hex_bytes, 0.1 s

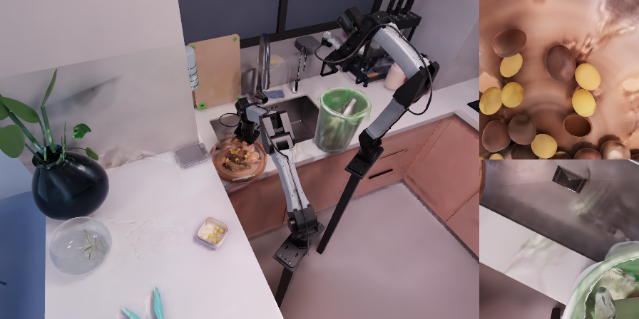R 356 651 1039, -36 88 31, 65 0 76, 98. L 27 998 964, -7 97 23, 88 17 -45, 33. Camera 969, 0 76 65, 100 0 0

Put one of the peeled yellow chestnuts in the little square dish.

8008008008008008000008057FA85A7EA7DE877AB9
